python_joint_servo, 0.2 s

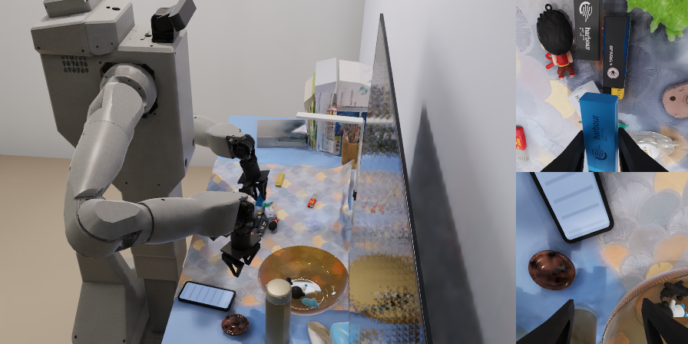R joints -50 -83 83 127 30 10 67, 340 -334 138, 1 0 -100, 51 86 0, 55. L joints -6 30 -34 -125 -77 34 87, 357 92 71, 27 -6 -96, -94 17 -28, 26. Camera 497 -1544 1304, -7 82 -56, 100 9 0
right.servo_j([-0.875, -1.448, 1.443, 2.217, 0.520, 0.173, 1.168])
right.gripper.move(0.055)
left.servo_j([-0.110, 0.521, -0.595, -2.181, -1.342, 0.590, 1.518])
left.gripper.move(0.026)

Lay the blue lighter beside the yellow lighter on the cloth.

right.gripper.move(0.056)
left.servo_j([-0.138, 0.611, -0.478, -2.189, -1.203, 0.522, 1.552])
left.gripper.move(0.000)
